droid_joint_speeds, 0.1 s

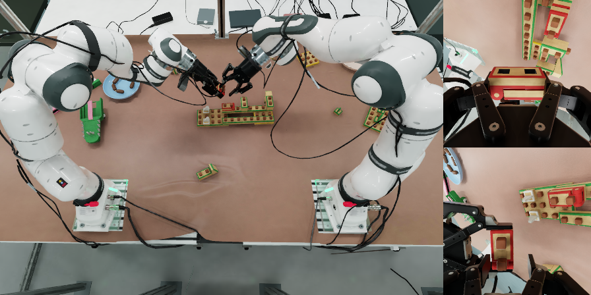R joints 36 17 0 -114 63 122 3, 407 -25 219, -32 70 -64, -28 -71 -64, 56. L joints -38 21 0 -113 -68 128 -91, 411 -5 199, -28 -70 -66, 93 -1 -38, 64. Camera -268 -27 1087, 42 2 -91, 0 -100 -2

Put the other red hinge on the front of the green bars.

[0.00, -0.02, 0.01, -0.03, 0.00, 0.04, -0.03, 0.37, 0.00, 0.00, 0.00, 0.00, 0.00, 0.00, 0.00, 0.72]
